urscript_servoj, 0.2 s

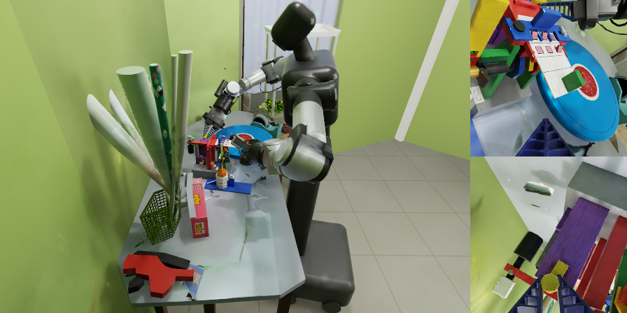R joints -49 -57 55 -92 -109 29 0, 451 -48 166, 34 72 -61, -87 -1 -50, 15. L joints 3 82 -51 -144 -52 17 -42, 237 88 195, 57 -71 -42, -40 -68 61, 0. Camera 58 1124 886, 17 -81 -57, -98 -20 0
servoj([-0.8574, -0.9984, 0.9660, -1.6032, -1.8972, 0.5126, -0.0087]) # right
rq_move(219) # right
servoj([0.0474, 1.4371, -0.8988, -2.5085, -0.9155, 0.2949, -0.7385]) # left
rq_move(255) # left

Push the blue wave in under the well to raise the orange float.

servoj([-0.8422, -1.0162, 0.9769, -1.6404, -1.8818, 0.4930, 0.0027]) # right
rq_move(255) # right
